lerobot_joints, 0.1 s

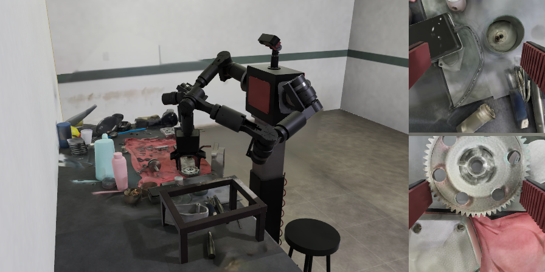R joints -24 99 74 -50 34 94 -47, 449 106 76, -2 24 -97, 100 10 1, 82. L joints 27 51 -60 -72 -90 98 59, 508 289 171, -13 -40 -91, -96 27 1, 84. Camera 937 1676 851, -32 -88 -34, -94 34 0
{"right_j1.pos": -24.0, "right_j2.pos": 98.9, "right_j3.pos": 74.4, "right_j4.pos": -50.1, "right_j5.pos": 34.4, "right_j6.pos": 93.9, "right_j7.pos": -46.7, "right_grip.pos": 96, "left_j1.pos": 27.0, "left_j2.pos": 50.9, "left_j3.pos": -60.2, "left_j4.pos": -72.1, "left_j5.pos": -89.8, "left_j6.pos": 97.9, "left_j7.pos": 59.3, "left_grip.pos": 98}

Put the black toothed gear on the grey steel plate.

{"right_j1.pos": -25.7, "right_j2.pos": 100.9, "right_j3.pos": 72.9, "right_j4.pos": -47.9, "right_j5.pos": 34.3, "right_j6.pos": 90.7, "right_j7.pos": -49.2, "right_grip.pos": 84, "left_j1.pos": 27.0, "left_j2.pos": 50.9, "left_j3.pos": -60.2, "left_j4.pos": -72.1, "left_j5.pos": -89.8, "left_j6.pos": 97.9, "left_j7.pos": 59.3, "left_grip.pos": 100}
